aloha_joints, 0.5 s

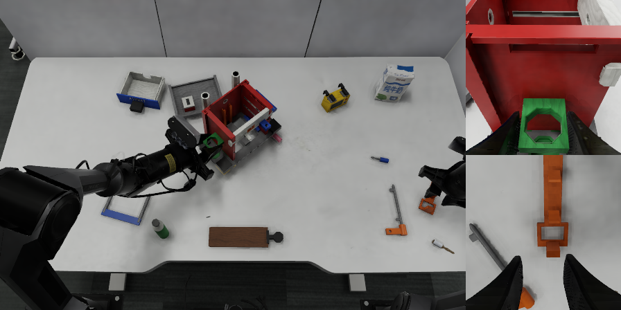R joints -27 94 -52 3 49 -2, 256 -433 72, 4 0 -100, -47 -88 -2, 31. L joints -22 106 -40 39 -38 -14, 367 72 94, 58 -65 -49, -75 -67 0, 32. Camera -14 16 840, 43 1 -90, 2 -100 0
[-0.378, 1.850, -0.691, 0.680, -0.667, -0.253, 0.32, -0.473, 1.636, -0.910, 0.057, 0.859, -0.041, 0.31]

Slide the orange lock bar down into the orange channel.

[-0.378, 1.850, -0.691, 0.680, -0.667, -0.253, 0.00, -0.489, 1.659, -0.891, 0.045, 0.856, -0.039, 0.32]
